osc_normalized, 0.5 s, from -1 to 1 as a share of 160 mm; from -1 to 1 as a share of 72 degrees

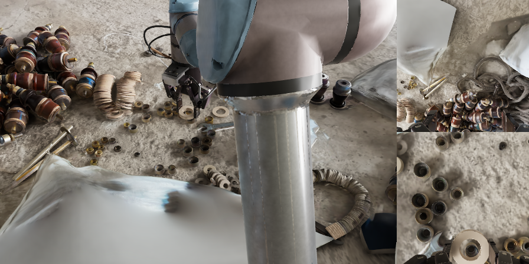R 651 -210 60, -1 0 -100, 72 70 0, 50. L 366 362 413, 48 -1 -88, -1 100 -2, 88. Camera -118 0 714, 70 -22 -68, -30 -95 0

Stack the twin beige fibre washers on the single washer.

[0.103, -0.360, -0.036, 0.000, 0.000, 0.000, 0.78, 0.000, 0.000, 0.000, 0.000, 0.000, 0.000, -1.00]
